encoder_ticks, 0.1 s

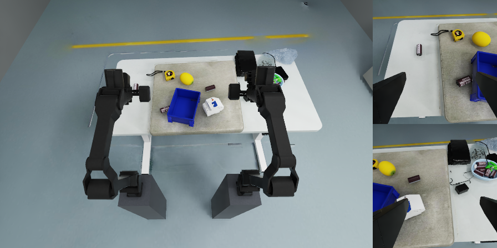R joints 0 70 76 -46 0 0, 353 -250 278, 77 0 -64, 0 -100 -1, 86. L joints -1 70 75 -45 1 -1, 351 245 273, 76 -2 -64, -1 -100 2, 85. Camera -192 8 920, 50 0 -86, -1 -100 -1
2048,2850,2913,1530,2048,2052,86,2041,2842,2899,1535,2057,2041,85

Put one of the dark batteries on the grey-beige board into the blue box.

2048,2850,2913,1530,2048,2052,86,2039,2849,2904,1530,2057,2048,85
